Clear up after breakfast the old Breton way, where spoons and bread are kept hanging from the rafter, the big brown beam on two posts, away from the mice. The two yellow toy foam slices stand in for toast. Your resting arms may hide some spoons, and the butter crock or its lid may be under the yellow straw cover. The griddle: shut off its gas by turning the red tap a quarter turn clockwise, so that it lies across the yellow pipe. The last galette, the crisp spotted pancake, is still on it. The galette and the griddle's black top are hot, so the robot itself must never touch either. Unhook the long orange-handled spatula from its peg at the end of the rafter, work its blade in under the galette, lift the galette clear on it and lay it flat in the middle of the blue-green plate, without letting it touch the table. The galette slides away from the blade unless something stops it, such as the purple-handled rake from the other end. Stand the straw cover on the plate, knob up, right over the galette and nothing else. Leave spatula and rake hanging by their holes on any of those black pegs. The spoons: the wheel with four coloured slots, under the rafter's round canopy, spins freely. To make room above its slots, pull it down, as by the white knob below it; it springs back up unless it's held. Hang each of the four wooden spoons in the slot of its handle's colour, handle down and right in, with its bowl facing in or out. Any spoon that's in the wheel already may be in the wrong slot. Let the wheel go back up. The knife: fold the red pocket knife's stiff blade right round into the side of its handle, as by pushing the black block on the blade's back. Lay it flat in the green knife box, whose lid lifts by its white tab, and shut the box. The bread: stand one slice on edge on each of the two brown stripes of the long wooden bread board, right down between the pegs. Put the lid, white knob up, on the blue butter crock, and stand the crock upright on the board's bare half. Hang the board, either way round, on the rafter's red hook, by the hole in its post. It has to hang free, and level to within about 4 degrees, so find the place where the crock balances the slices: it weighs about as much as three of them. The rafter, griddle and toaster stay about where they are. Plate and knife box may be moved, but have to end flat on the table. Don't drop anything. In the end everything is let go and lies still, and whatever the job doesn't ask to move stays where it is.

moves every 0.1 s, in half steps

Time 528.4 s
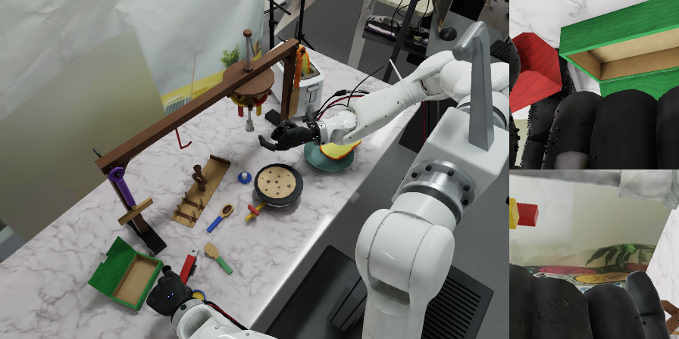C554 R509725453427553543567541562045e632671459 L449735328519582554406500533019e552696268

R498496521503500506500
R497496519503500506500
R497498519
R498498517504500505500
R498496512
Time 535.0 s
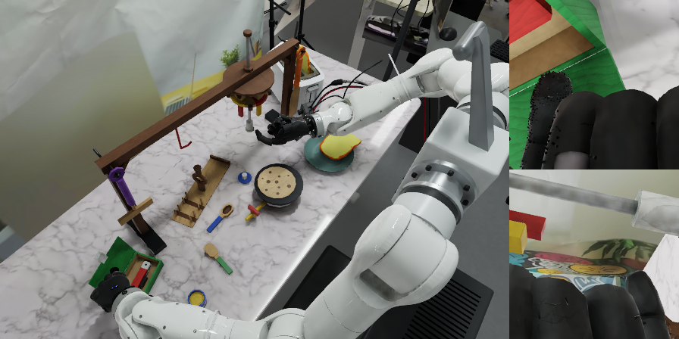C554 R505723457424548544562532571045e629669460 L410746329513594533405502532026e516690285

R483496498517488489500 L487430486493494496500
R482494500517490489500 L481424485493492496500
R479496501516490490500 L475424500492488494524
R478500500514490491500 L471424512489482490524
R480502503511492492500 L472430519491484491512
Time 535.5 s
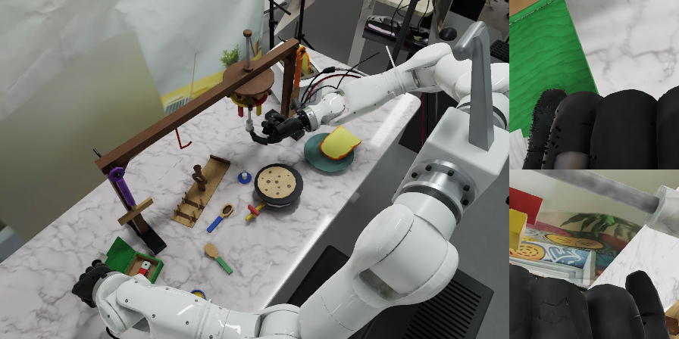C554 R500722457424548544557516580045e625667461 L406730327517595526403512520047e512687287

R475512514507496495500 L470438532488484489526
R467522521 L468442540483480485525
R476520517 L474454536489486490512
R485516517 L477478540489484490512
R483514516 L478498543482476482511
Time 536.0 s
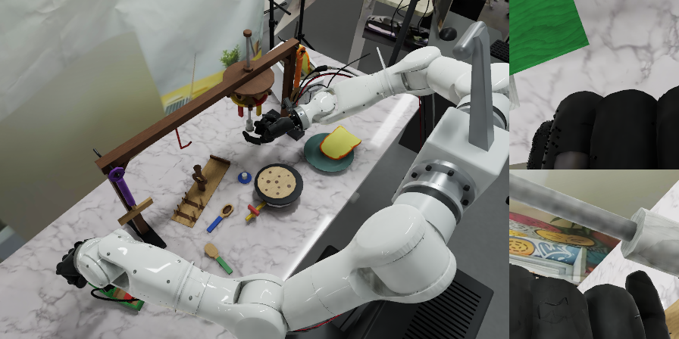C554 R494725460424548544556514582045e619669460 L400722335526595517403526501079e502680300

R488510510501500498460 L485510551484480483512
R496504507503500499460 L491522538489484487508
R498496499502500501480 L509546514493490492500
R500496500500500500484 L520552501
R500496500499500502484 L535532485
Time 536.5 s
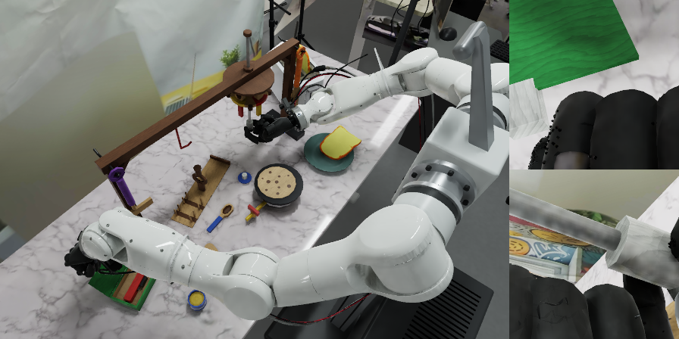C554 R493727461425549545556512582021e617669460 L402730341532594514406533490089e499677309

R498496499499500502484 L546504481
R498496499 L552480478
R500496500 L559476474
R500520500 L562484472
R498544499 L562490472
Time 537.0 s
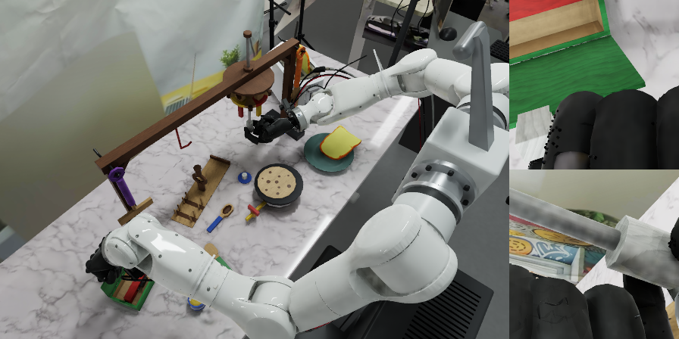C554 R493729461424548544556513582021e616671459 L416727336532594514406534490089e509688299

R499562502 L565502471
R499564502 L564510472
R499562502 L561524473
R499560502 L558534476
R500556500 L549542483
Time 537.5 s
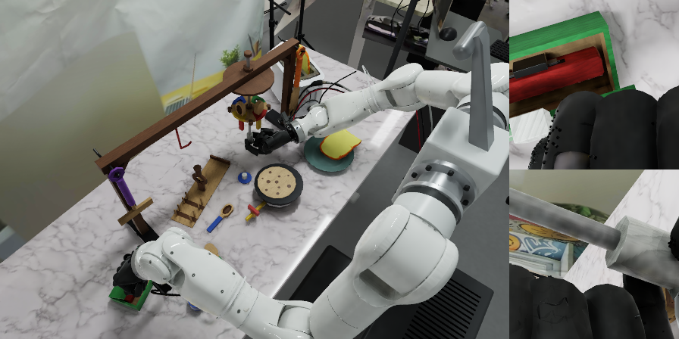C554 R493744461424548544556513582021e609678452 L432732330532594514406533490089e522695289

R500548500 L537540485
R500540500 L526534489
R500524500 L514518491
R500510500 L509516496
Re507510495 L506518497
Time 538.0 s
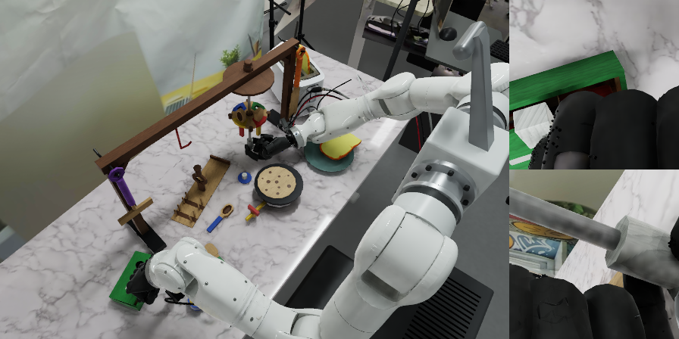C554 R493750461424548544556513582020e605682448 L437739328532594514406533490089e528698286

Re507510495 L509522496
L507518495
L505512496
L502512496
L501514498
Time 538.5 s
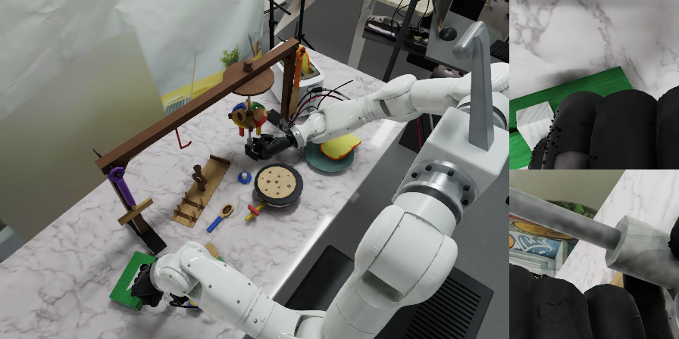C554 R493750461424548544556513582020e606683447 L439743328532594514406533490089e531699285

L502516496
L502512496
L501506498
L501506498
L501506498
L501504498
L501504498
L501506498
L501506498
L501504498
L503470499
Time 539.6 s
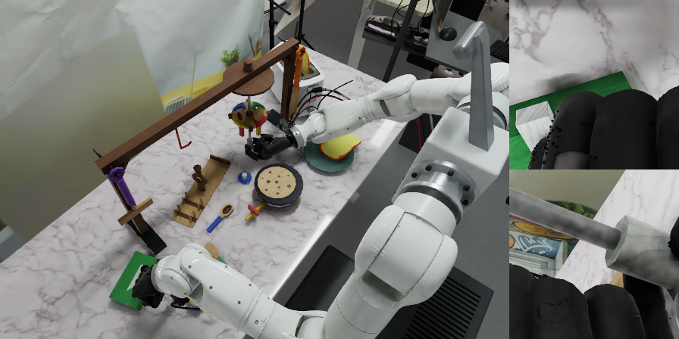C554 R493750461424548544556513582020e606683447 L439744328532594514406533490089e531699285

L504434502
L507428526510506503500
L514446550519512503500
L518472539513510500500
L519482541514510498493
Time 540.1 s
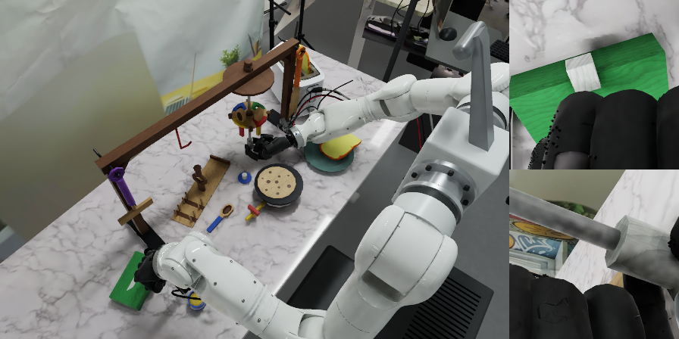C554 R493750461424548544556513582020e606683447 L443732336534592521406534499088e531699286

L524484553519512499493
L526484559521512499500
L527484557521512499500
L529484560521512499500
L528484560521512499500
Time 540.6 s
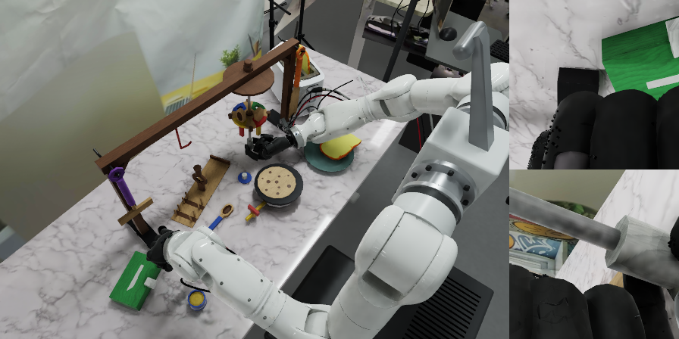C554 R493750461424548544556513582020e606683447 L450728351538586534407535515084e535701289

L528484560521512499492
L528486562521512499492
L527488561521510499500
L527488561522510498500
L528488564522510498500
